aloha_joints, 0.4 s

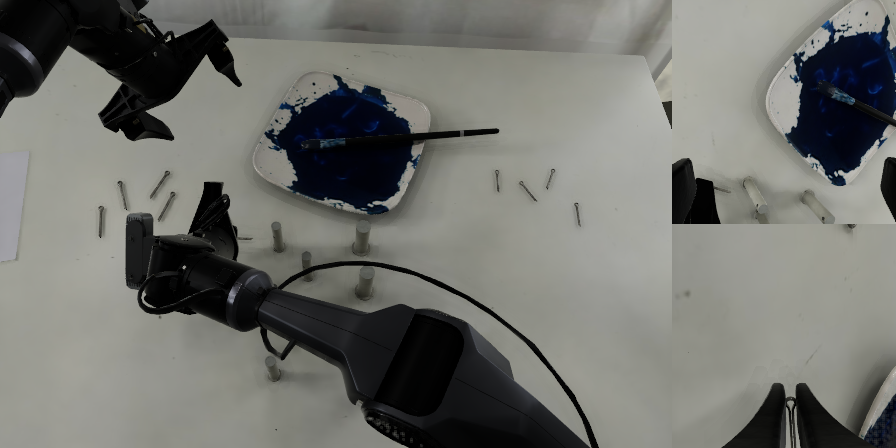R joints 56 145 -124 -38 61 -9, 356 149 39, 60 0 -80, 80 -3 60, 5. L joints -8 114 -102 -22 66 -36, 455 165 201, 28 -33 -90, 45 -79 43, 99. Camera 4 0 716, 49 -1 -87, 2 -100 2
[-0.148, 1.988, -1.785, -0.376, 1.144, -0.621, 0.99, 0.972, 2.535, -2.157, -0.658, 1.062, -0.158, 0.05]

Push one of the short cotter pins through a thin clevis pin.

[-0.148, 1.988, -1.785, -0.376, 1.144, -0.621, 1.00, 0.963, 2.457, -2.081, -0.680, 1.034, -0.131, 0.01]
